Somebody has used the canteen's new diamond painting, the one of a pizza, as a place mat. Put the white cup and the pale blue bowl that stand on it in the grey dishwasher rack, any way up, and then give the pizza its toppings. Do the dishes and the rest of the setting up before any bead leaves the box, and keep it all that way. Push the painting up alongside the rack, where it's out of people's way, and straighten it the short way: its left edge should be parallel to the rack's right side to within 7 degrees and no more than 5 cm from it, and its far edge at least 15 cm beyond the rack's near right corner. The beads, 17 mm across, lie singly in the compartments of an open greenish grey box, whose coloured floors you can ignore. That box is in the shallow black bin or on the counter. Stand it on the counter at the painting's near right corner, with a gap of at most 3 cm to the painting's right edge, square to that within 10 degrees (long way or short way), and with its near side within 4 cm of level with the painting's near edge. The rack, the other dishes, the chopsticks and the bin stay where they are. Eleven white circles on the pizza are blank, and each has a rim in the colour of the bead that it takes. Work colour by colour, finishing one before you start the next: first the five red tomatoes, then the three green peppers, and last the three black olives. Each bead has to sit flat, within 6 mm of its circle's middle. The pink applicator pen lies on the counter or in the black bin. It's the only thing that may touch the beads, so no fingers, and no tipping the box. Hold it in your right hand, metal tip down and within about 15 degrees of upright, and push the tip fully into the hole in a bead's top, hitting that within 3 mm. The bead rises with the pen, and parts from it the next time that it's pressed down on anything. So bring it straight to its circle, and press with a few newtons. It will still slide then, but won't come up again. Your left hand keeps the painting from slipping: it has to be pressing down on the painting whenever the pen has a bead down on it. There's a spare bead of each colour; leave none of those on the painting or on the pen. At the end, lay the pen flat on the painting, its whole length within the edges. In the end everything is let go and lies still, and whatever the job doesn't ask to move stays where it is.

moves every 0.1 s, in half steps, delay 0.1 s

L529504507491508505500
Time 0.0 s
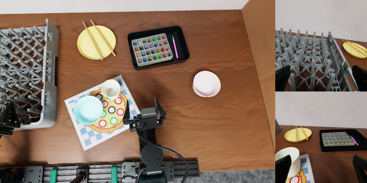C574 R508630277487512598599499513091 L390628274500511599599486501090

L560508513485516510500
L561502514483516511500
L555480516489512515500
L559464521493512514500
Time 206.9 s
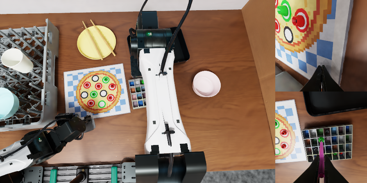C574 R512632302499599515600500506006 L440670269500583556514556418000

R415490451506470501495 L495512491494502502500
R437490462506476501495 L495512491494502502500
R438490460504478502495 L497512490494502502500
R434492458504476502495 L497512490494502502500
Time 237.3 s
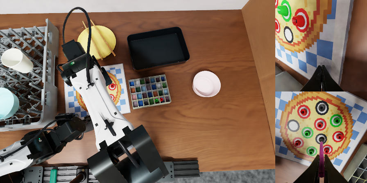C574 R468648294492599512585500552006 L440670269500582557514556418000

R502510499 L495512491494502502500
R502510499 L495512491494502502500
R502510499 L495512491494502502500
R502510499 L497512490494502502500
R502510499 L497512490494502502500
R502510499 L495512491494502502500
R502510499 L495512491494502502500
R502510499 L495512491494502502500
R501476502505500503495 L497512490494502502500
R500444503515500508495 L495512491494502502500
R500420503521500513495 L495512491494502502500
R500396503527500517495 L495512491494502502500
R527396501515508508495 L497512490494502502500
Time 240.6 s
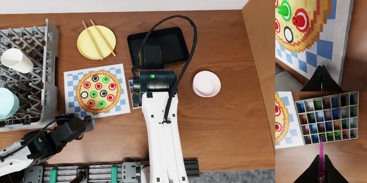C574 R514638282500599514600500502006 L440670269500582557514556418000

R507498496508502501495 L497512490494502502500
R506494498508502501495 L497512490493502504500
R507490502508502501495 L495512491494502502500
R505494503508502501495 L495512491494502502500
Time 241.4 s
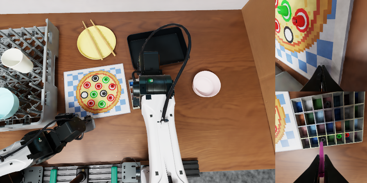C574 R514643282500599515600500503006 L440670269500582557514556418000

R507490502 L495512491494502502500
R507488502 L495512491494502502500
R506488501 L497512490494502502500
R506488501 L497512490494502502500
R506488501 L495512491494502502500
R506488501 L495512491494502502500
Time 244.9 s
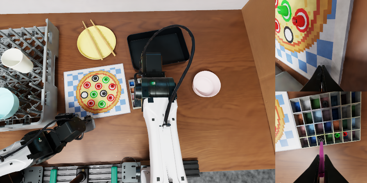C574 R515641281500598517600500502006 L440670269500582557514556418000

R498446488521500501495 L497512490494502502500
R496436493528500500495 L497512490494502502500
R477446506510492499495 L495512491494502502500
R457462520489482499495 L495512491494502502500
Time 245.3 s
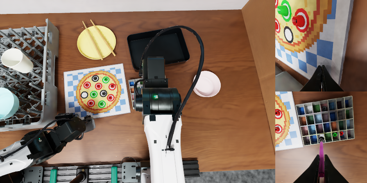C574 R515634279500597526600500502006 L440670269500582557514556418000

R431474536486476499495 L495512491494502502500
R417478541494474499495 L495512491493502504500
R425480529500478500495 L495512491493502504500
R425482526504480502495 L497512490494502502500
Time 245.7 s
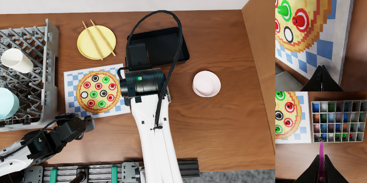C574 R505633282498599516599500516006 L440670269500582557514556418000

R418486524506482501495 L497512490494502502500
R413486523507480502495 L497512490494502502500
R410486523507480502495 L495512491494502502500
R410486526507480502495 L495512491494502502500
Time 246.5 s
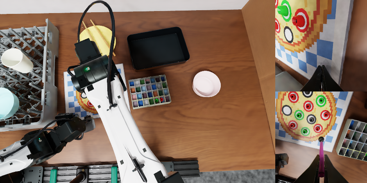C574 R479634285494599512591501542006 L440670269500582557514556418000

R407488526508480504495 L497512490494502502500
R404488525508478504495 L495512491494502502500
R403486524508476504495 L495512491494502502500
R401488522508476504495 L495512491494502502500
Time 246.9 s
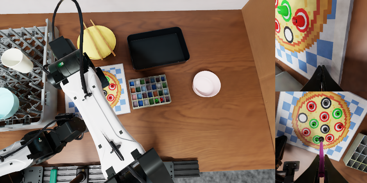C574 R464635289492599512584501554006 L440670269500582557514556418000

R402488519508474504495 L495512491494502502500
R408490514505474503495 L495512491493502504500
R435488510504480502495 L497512490493502504500
R457504507504488502495 L497512490494502502500
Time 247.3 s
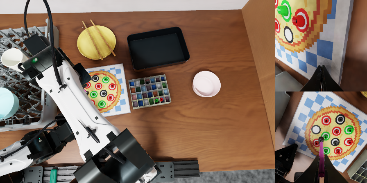C574 R452636291490599512578500563006 L440670269500582557514556418000

R467516507505492503495 L497512490494502502500
R470524507505494503495 L495512491494502502500
R476530499501494502495 L495512491494502502500
R485534492 L495512491494502502500
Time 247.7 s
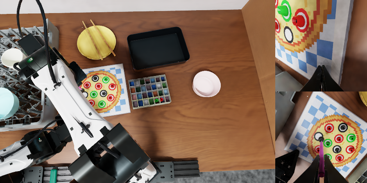C574 R448638294488598514576500565006 L440670269500582557514556418000

R487532490 L497512490494502502500
R488528489 L497512490494502502500
R490528491 L495512491494502502500
R490528491 L495512491494502502500
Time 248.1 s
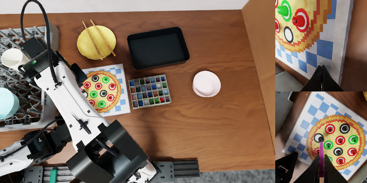C574 R448641294488598514576500565006 L440670269500582557514556418000

R490528491 L495512491493502504500
R490522491 L495512491493502504500
R490516491 L497512490494502502500
R488510492 L497512490494502502500
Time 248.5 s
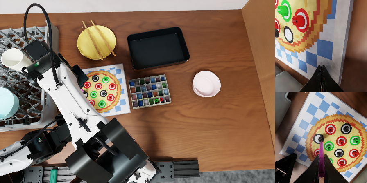C574 R448644294488598514576500565006 L440670269500582557514556418000

R488510492 L497512490494502502500
R491508492 L495512491494502502500
R495504494 L495512491494502502500
L495512491494502502500
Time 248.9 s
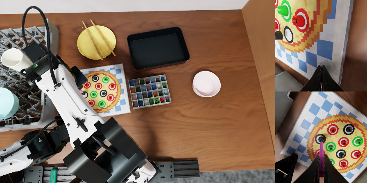C574 R446645293488598513575500567006 L440670269500582557514556418000

L495512491493502504500
L497512490493502504500
R499508498499500498495 L497512490494502502500
R499514498497500497495 L497512490494502502500
R500520497496500495495 L495512491494502502500
R500516497 L495512491494502502500
R502514499497500497495 L495512491494502502500
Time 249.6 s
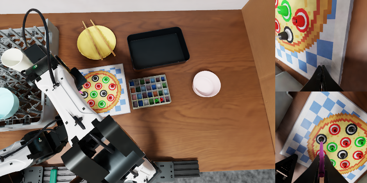C574 R446647292489599511574500567006 L440670269500582557514556418000

R502512499497500497495 L495512491494502502500
R502518499496500495495 L497512490493502504500
R503514500 L497512490494502502500
R503514500 L497512490494502502500
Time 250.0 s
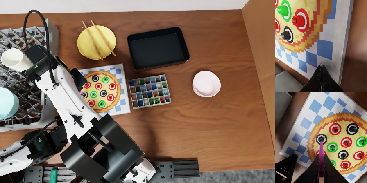C574 R446648292490599511574500567006 L440670269500582557514556418000

R503514500 L495512491494502502500
R502514499 L495512491494502502500
R503514500 L495512491494502502500
R503514500 L497512490494502502500
R502514499 L497512490493502504500
R502514499 L495512491494502502500
R501484502503500503509 L495512491494502502509
R501454502509500508500 L497512490494502502500
R500438503512500511500 L497512490494502502500
R501414502518500516500 L495512491494502502500
R501394502521500519500 L495512491494502502500
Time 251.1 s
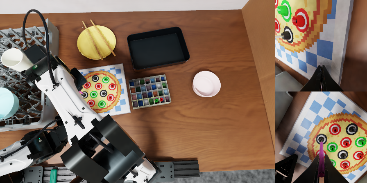C574 R446646292489599512574500567006 L440670269500582557514556418000

R497402521524506519500 L495512491493502504500
R491422539524510516500 L495512491494502502500
R485454536527516517500 L487484482494500502540
R483468530532522520500 L478458474494500499540
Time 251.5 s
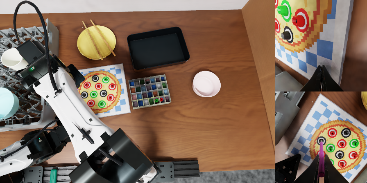C574 R444638294481596521574500567006 L440670270500582558514557419009

R491486510530526517500 L475440464492500496540
R498496494528528515500 L473434465499494483521
R497496497531530516500 L473424473507486471510
R502492499527530514500 L470436476508484470500
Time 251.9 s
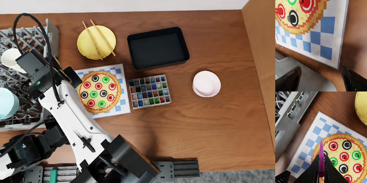C574 R439641296474589537579497561006 L433662265497583555516555418059

R503492503528532515500 L461442475508480470500
R499492506531534518500 L454444473507478468500
R503492503528532515500 L458446475508478470500
R503492503528532515500 L455444477510476468500
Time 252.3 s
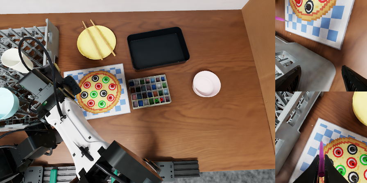C574 R436646295472581552585496552006 L426652260503580559531556423059

R501490507531534518500 L448444475508474470500
R504490507528532518500 L452446480510474471500
R506496508527532517500 L452444483511474470500
R506504508527532517500 L446440482513472469500
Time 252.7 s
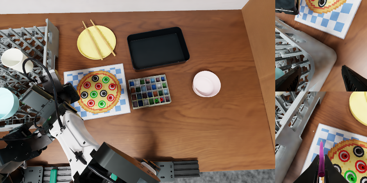C574 R433648294471569567591497542006 L416644254507578563548553430059

R508510506523530512500 L450438484513474469500
R514530504514526504500 L452428486516472466500
R516536507510522502500 L449420485516472466500
R516530507507516502500 L453418487519474466500
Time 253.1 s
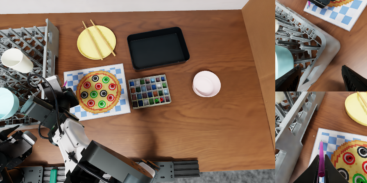C574 R432653294474561575594498534006 L407638250508574567562548439059

R519530497497514500500 L452418486519472466500
R518528490492510499500 L448422481516472466500
R518536485487510497500 L449422483516472466500
R519550479482508494500 L467442488515484474500
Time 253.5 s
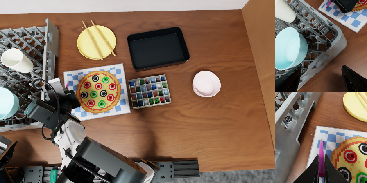C574 R432655294475560576595499532006 L399629248507569572575543450059

R521560475480506491500 L490464491509496482500
R521560478478506492500 L499478493505504491500
R517546486482506494500 L503478495505506493500
R512538490485506497500 L503478495505506493500
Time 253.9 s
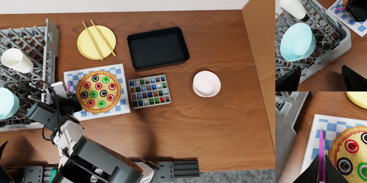C574 R434662290479567571595497531007 L396627247506567574581540457059

R508524494488506502500 L505476496506506492500
R506520498488506502500 L503478497508504494500
R506520498490506501500 L503486497505504496500
R504520499490506501500 L502494499
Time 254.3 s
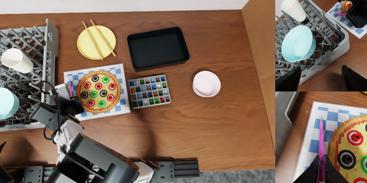C574 R435666288480572567595497531006 L396624246509566575581538456059

R504516502491506502500
R503512503491506502500
R501506504494506502500
R499502506495506504500
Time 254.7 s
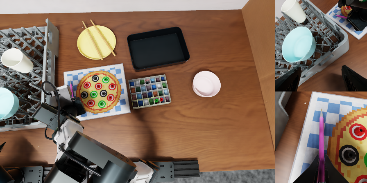C574 R436670287482575564595496531006 L397624246510565575581538456059

R496496508497506505500
R498496507497506505500
R498496507498506504500
R496496508498504504500
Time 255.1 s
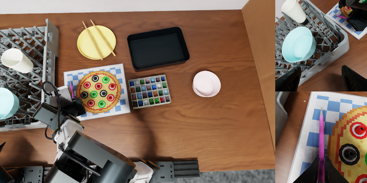C574 R436670287482575564595497531006 L397624246510565575581538456059

R496496508
R496496508
R496496508
R498496507
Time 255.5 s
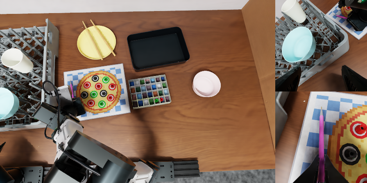C574 R436670287482576563595498530006 L397624246510565575581538456059

R498496504
R500496503
R500496503
R500496503
R500496503
R500496503
R500496503
R500496503
R500496503
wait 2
R501498502500502500518
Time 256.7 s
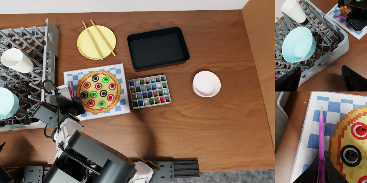C574 R435670287481576563595499530006 L397624246510565575581538456059

R501496502500502500518
R501496502500502500510
hold
hold
